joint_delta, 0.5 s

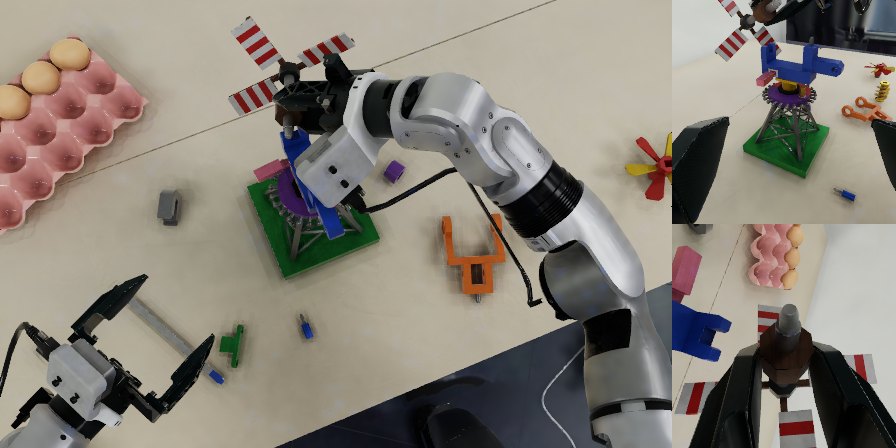R joints -84 -34 31 31 -19 -13 57, 428 -3 227, 52 64 -57, 46 35 82, 24. L joints -34 93 -52 -5 -87 -31 -44, 284 162 195, 51 -86 -6, -86 -51 0, 81. Camera 141 53 829, 26 -9 -96, -33 -94 0

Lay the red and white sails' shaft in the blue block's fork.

R404526581562451367565476 L500500500500500500500501
